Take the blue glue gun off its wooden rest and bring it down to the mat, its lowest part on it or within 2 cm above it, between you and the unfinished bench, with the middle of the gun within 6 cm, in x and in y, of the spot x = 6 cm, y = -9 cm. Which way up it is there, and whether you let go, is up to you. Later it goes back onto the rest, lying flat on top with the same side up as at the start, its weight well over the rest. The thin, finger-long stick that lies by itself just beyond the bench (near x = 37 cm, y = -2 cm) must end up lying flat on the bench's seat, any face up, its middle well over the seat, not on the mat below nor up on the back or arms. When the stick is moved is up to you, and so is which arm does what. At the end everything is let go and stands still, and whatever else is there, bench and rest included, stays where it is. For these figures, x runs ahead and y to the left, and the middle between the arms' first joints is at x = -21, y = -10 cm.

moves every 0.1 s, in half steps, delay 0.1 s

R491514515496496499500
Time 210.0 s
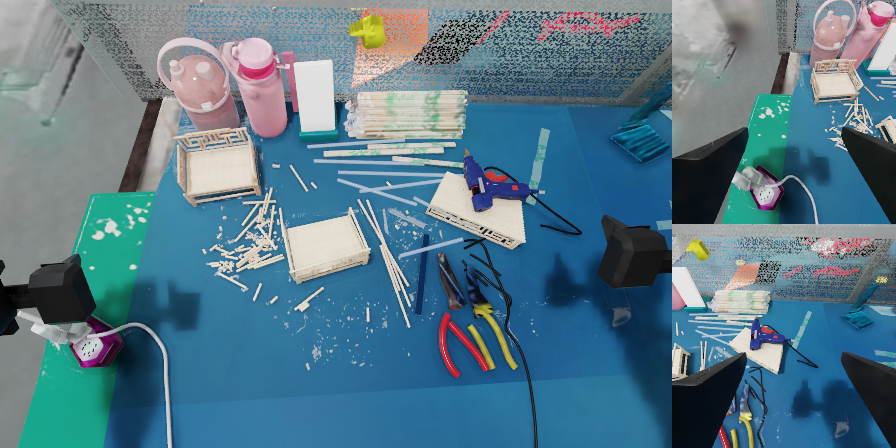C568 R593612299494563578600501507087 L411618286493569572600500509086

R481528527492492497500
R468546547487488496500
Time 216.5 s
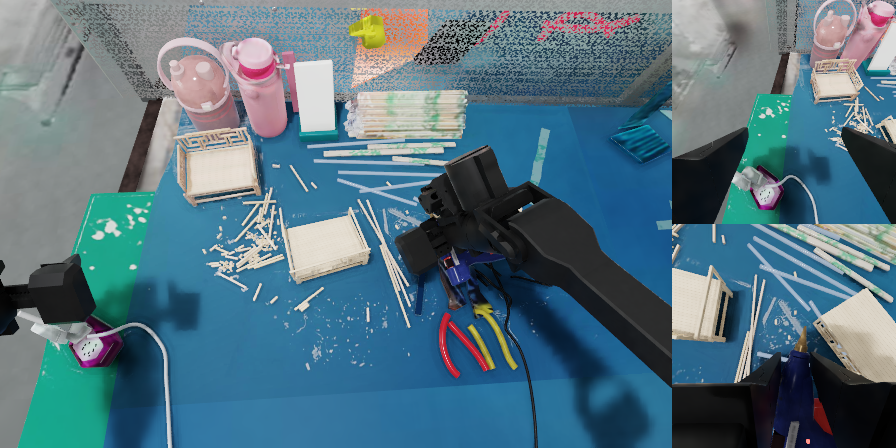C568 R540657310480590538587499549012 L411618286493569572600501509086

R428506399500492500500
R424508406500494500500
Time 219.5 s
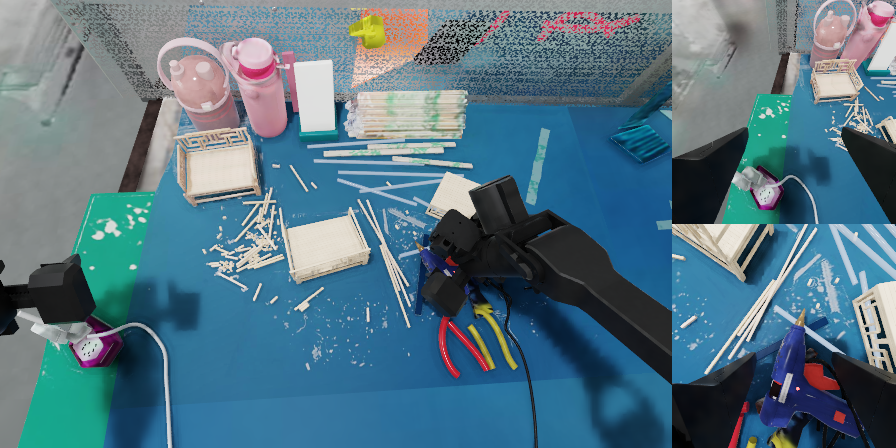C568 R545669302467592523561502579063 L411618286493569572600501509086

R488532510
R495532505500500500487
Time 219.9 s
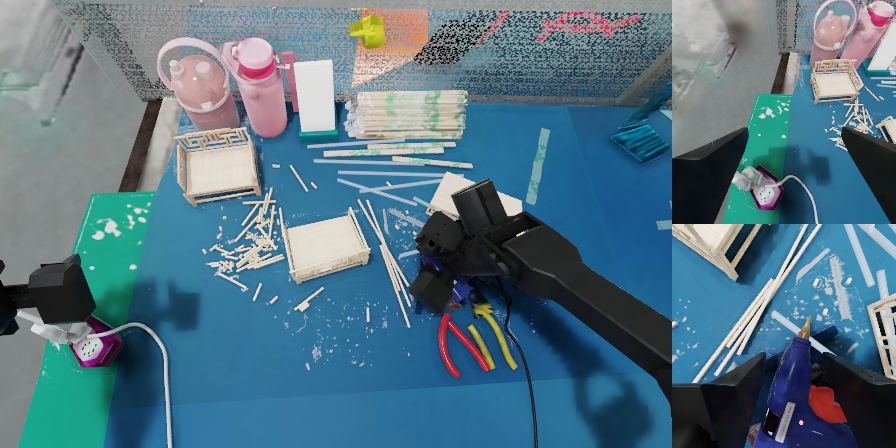C568 R543676304468592523561501580046 L411618286493569572600501509086

R500508498500500500486
R500500498500500500463
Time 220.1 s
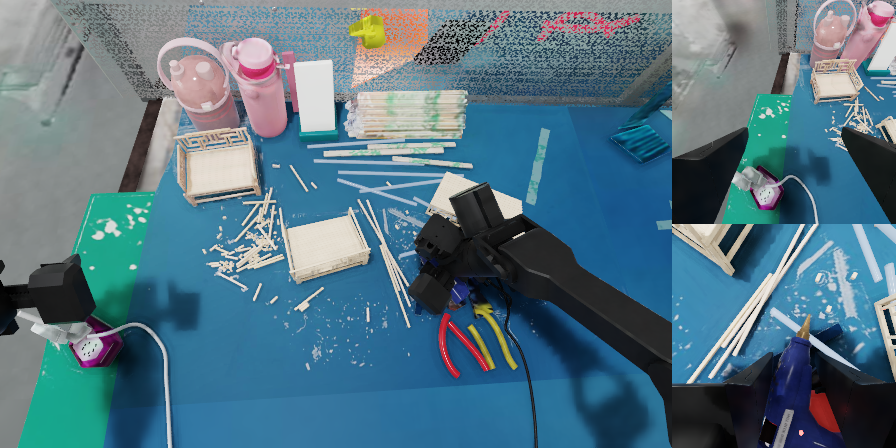C568 R543677304468592523561501580034 L411618286493569572600501509086

R500500500500500500470
R498502500500500500473
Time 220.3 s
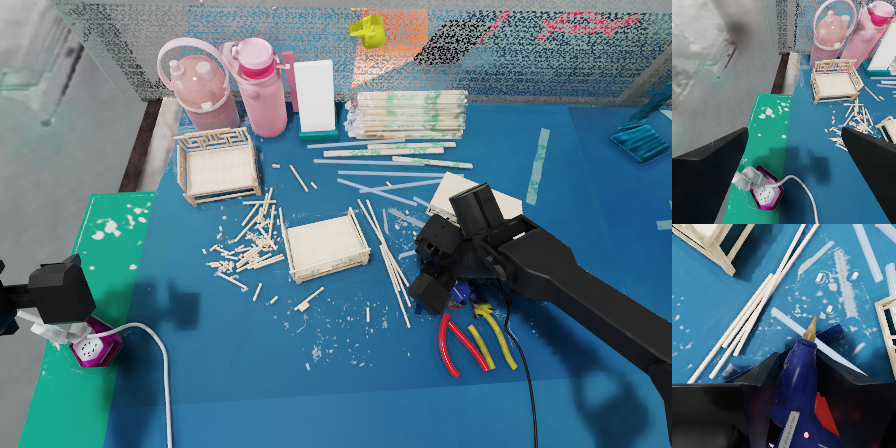C568 R543677303467592523561501580028 L411618286493569572600501509086

R500500500500500500473
R500482500500500500473
R500466500
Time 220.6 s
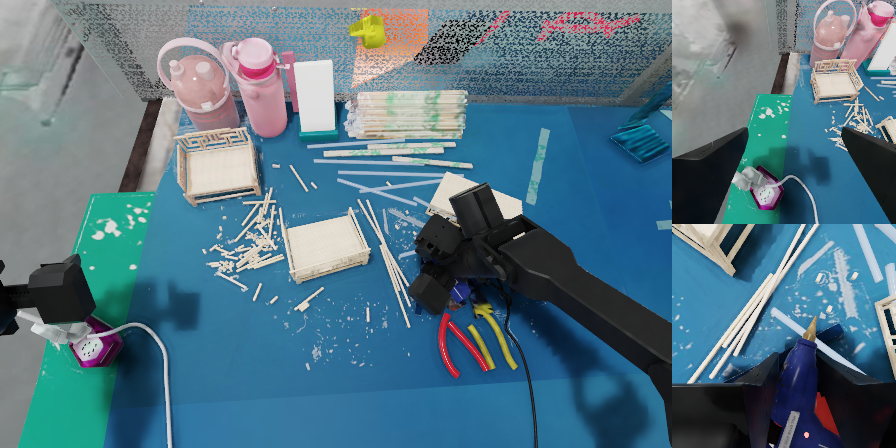C568 R543677303468592523561501580028 L411618286493569572600501509086

R498454502
R498454502
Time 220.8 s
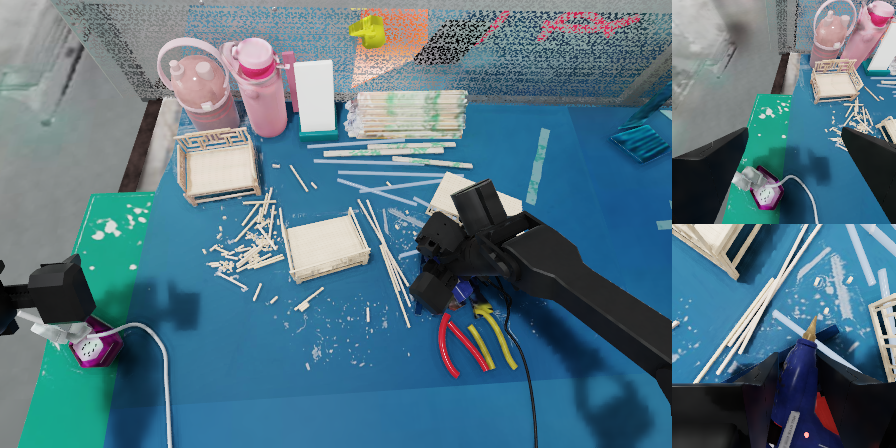C568 R543674303468592523561502580028 L411618286493569572600501509086

R498472500
R500490500
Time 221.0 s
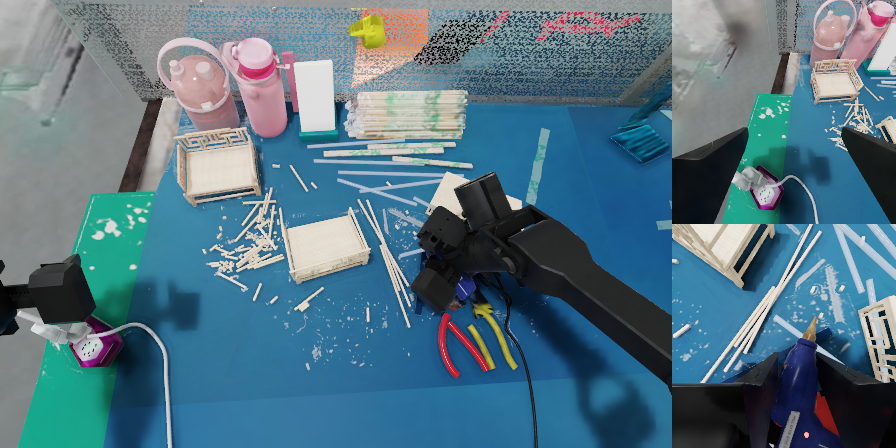C568 R543670304468592523561501580028 L411618286493569572600501509086

hold
hold
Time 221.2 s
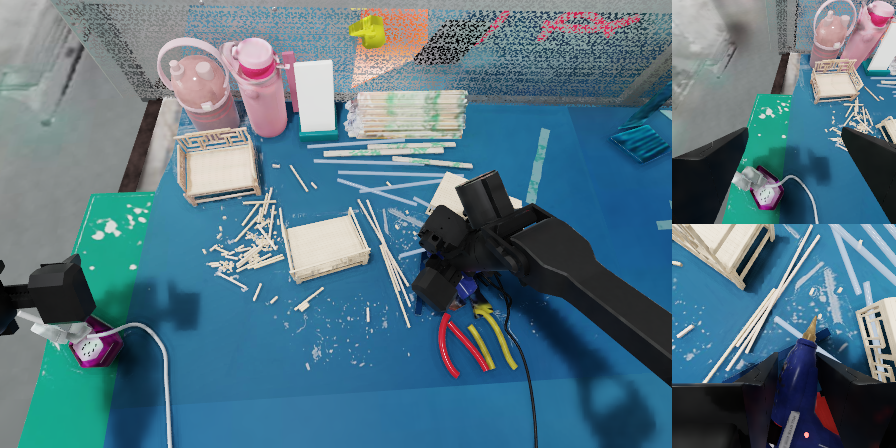C568 R543669304468592523561501580028 L411618286493569572600501509086

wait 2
R484492487500498502490
R468486470
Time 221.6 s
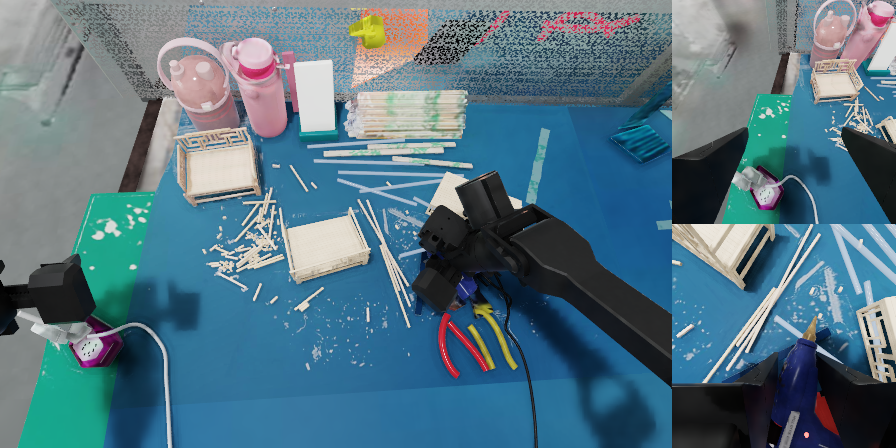C568 R542669303468592523561502580028 L411618286493569572600501509086

R442474446500494500490
R429470429500492500490
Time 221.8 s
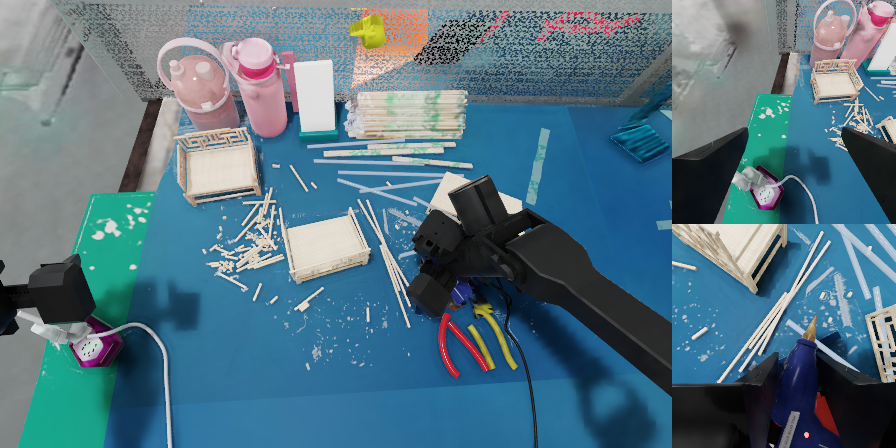C568 R538667300467592522560502580028 L411618286493569572600501509086

R418468420502488500490
R412470417502488500490
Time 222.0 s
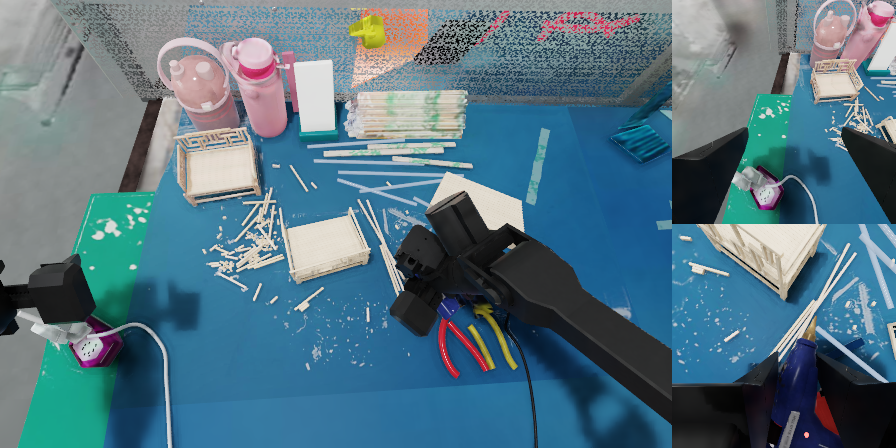C568 R531664292466592522557501582028 L411618286493569572600501509086

R412476421500490500490
R411484426500490502490
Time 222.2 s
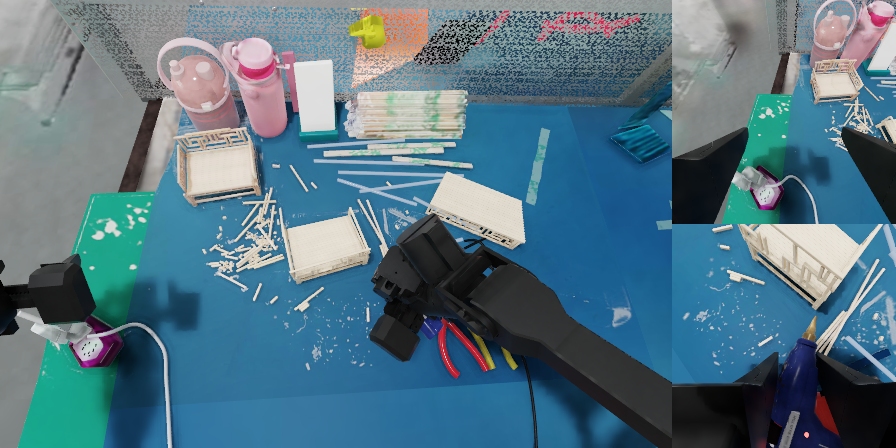C568 R522661284466592521553501585028 L411618286493569572600501509086

R412502441500492502490
R413518451500492500490
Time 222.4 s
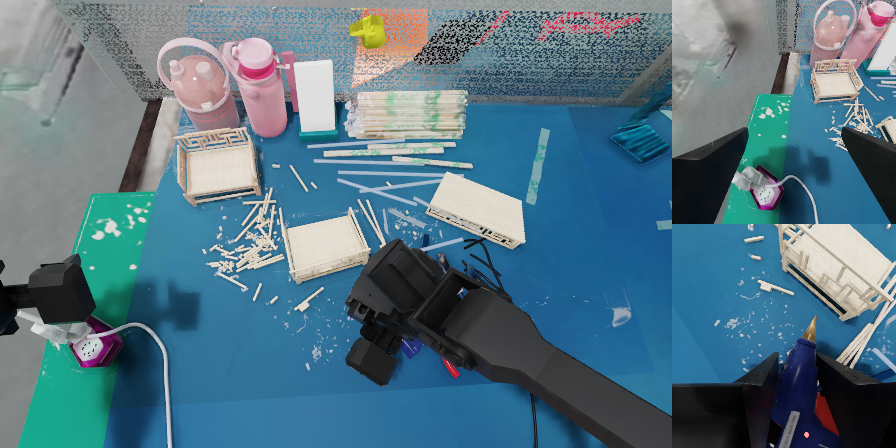C568 R513660277464591520550501586028 L411618286493569572600501509086

R422538467502492500490
R431550478502492500490
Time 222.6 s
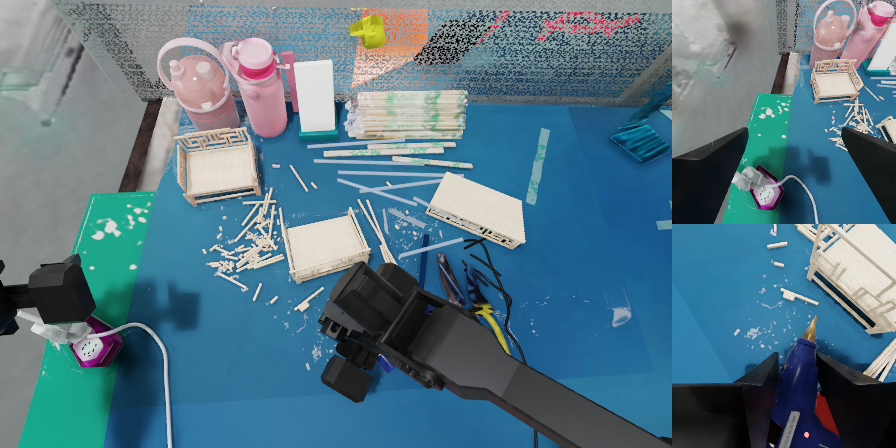C568 R505663272464591519548501588028 L411618286493569572600501509086

R449554490
R462548496
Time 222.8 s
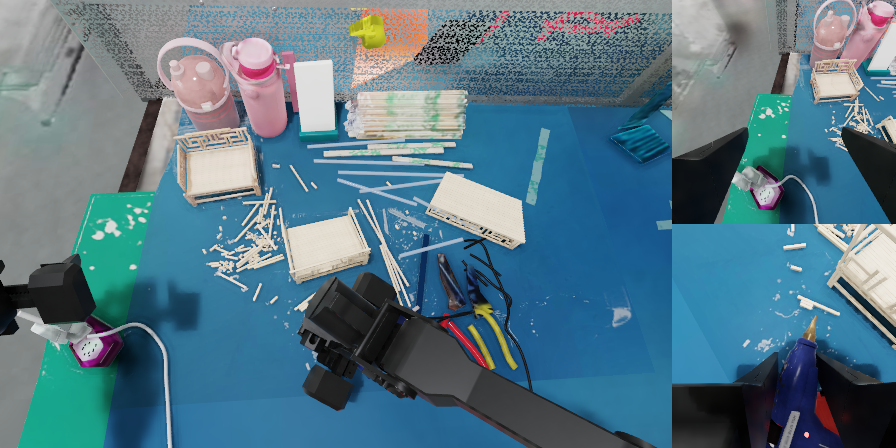C568 R498668270464591518546500589028 L411618286493569572600501509086

R475544502
R481544503
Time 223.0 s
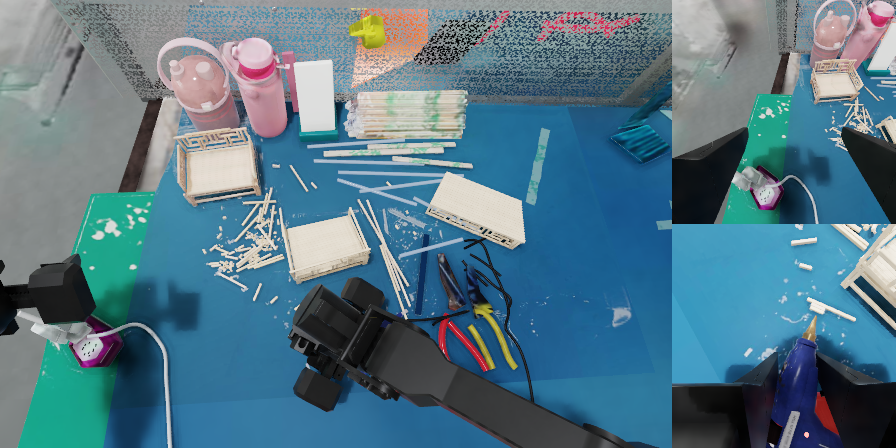C568 R495673270464591518545500589028 L411618286493569572600501509086

R490528500
R496510499
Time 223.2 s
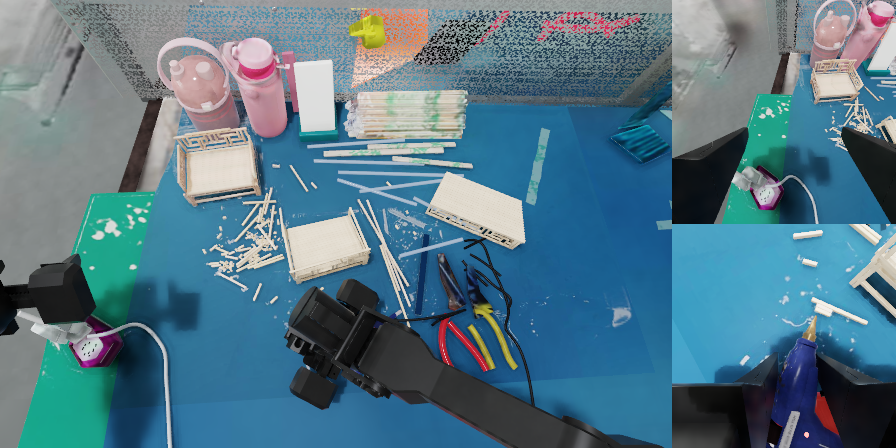C568 R494677271464591518546500589028 L411618286493569572600501509086

hold
hold
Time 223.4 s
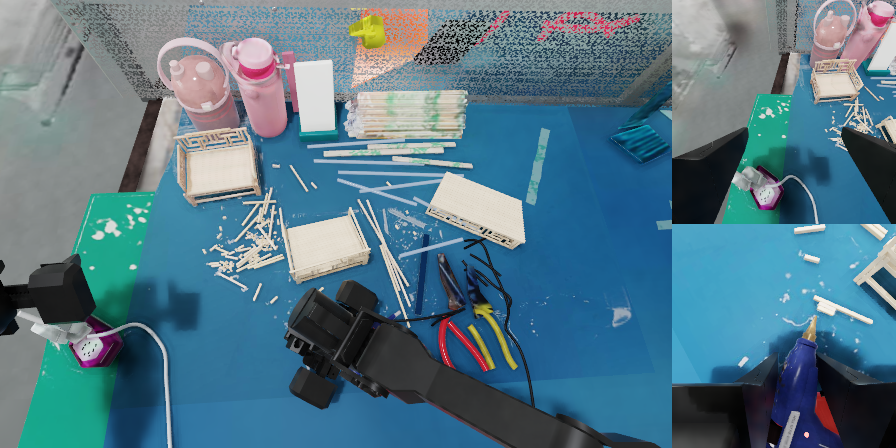C568 R494678270464591518546500589028 L411618286493569572600501509086

hold
hold
R506476499
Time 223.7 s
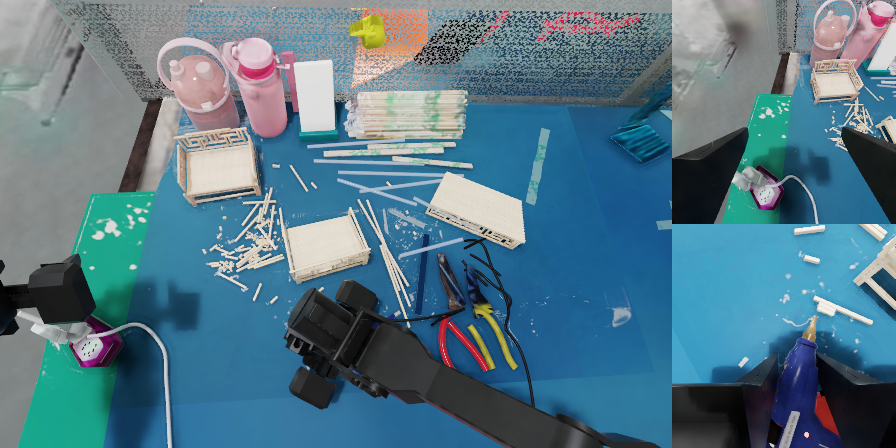C568 R494678271464591519546500589028 L411618286493569572600501509086

R516454499
R540434503500504500490
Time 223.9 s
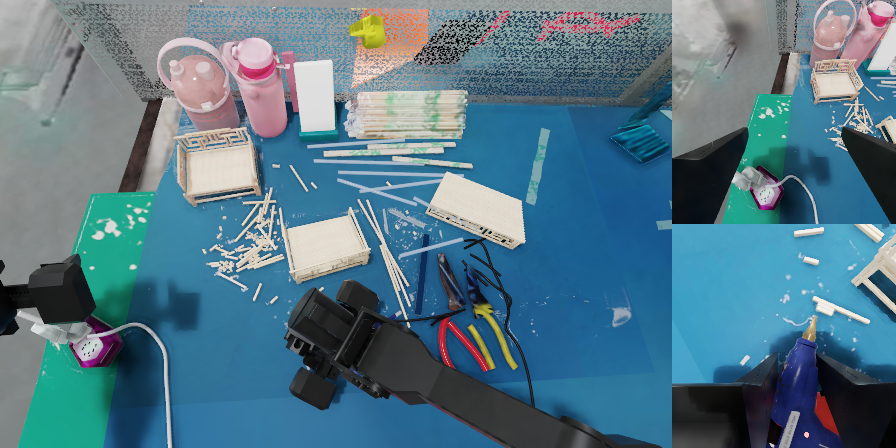C568 R495675270464591519546500589028 L411618286493569572600501509086

R559428510500510500490
R579436527500514500490
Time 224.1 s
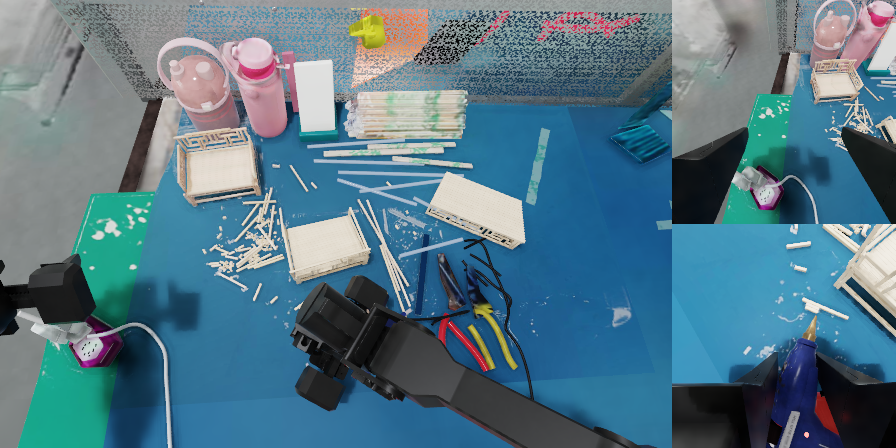C568 R499668271464591520548500588028 L411618286493569572600501509086

R589448539500516500490
R591466560498520500490
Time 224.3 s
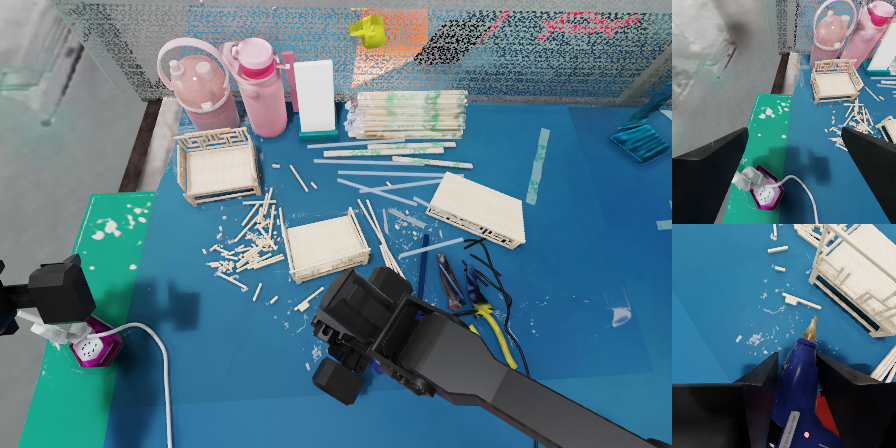C568 R507661274465591522552500585028 L411618286493569572600501509086

R587478575500522500490
R582488591500522500490
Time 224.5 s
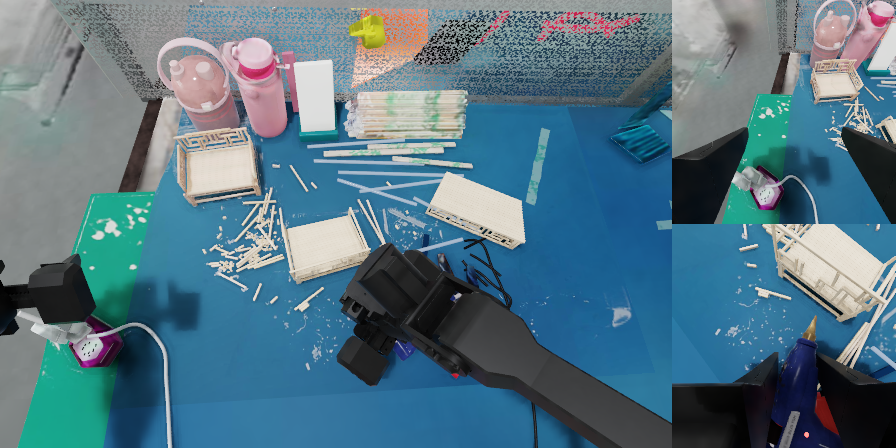C568 R516658281467591524559500581028 L411618286493569572600501509086

R581494597500524500490
R579496600500524500490
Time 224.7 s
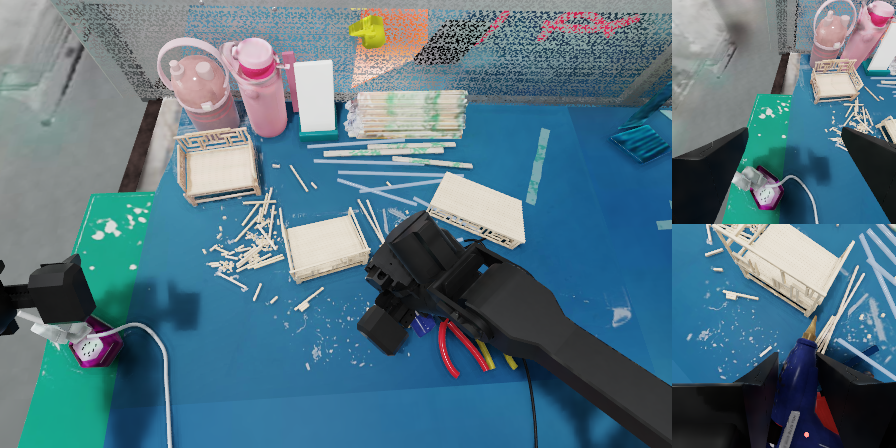C568 R524657290469591527565500576028 L411618286493569572600501509086

R576502604500522500490
R576502604500520500490
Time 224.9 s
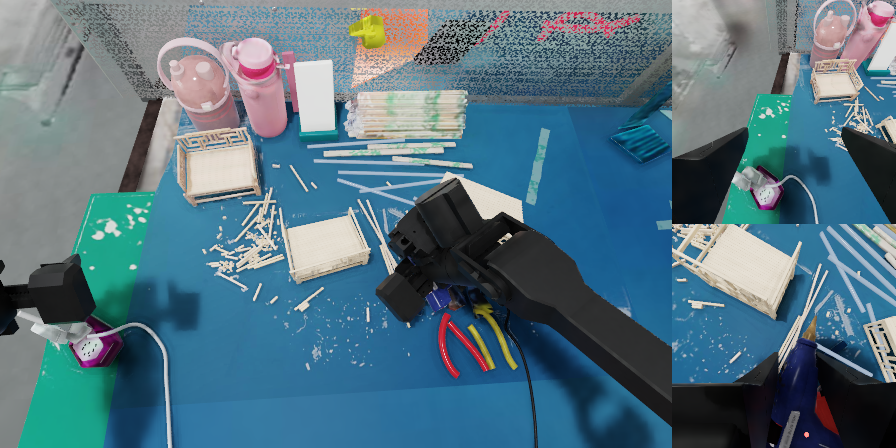C568 R532657301471591529572500570028 L411618286493569572600501509086

R578502602500522500490
R576502604500522500490
